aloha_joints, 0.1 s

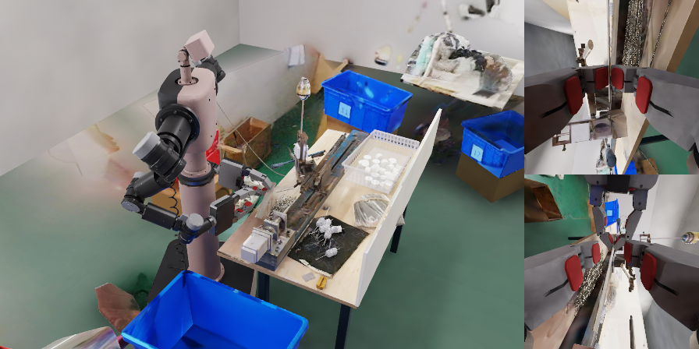R joints -137 110 -100 108 74 -56 -26, 239 11 92, 50 85 -16, 11 12 99, 50. L joints -34 -106 138 -78 -14 -51 144, 322 108 76, 95 -26 -15, -13 6 -99, 7. Camera 457 -1623 1346, -8 82 -56, 99 10 0
[-0.601, -1.848, 2.403, -1.356, -0.250, -0.892, 2.507, 0.07, -2.389, 1.915, -1.739, 1.881, 1.292, -0.985, -0.453, 0.48]

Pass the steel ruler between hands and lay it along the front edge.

[-0.594, -1.845, 2.405, -1.361, -0.247, -0.893, 2.507, 0.06, -2.398, 1.888, -1.780, 1.873, 1.322, -0.922, -0.469, 0.48]
